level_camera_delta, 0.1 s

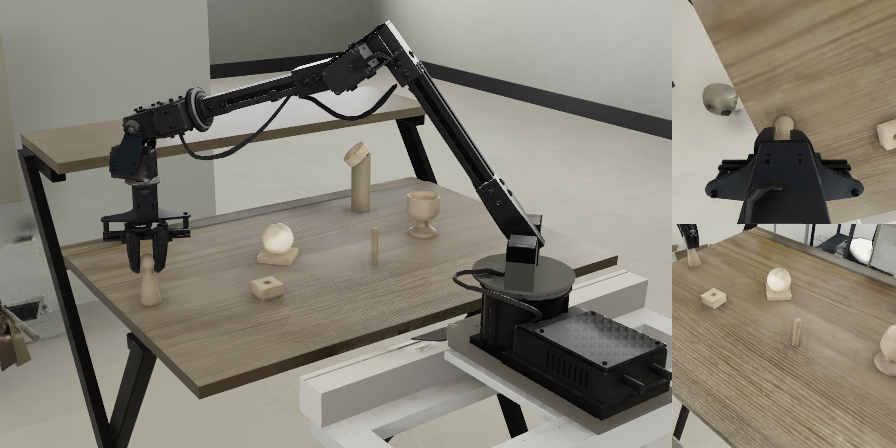R -219 400 970, -2 100 -2, 98 2 22, 19. Camera 454, 0 34 94, 100 -1 0

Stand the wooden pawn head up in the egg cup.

R501489502500500500491
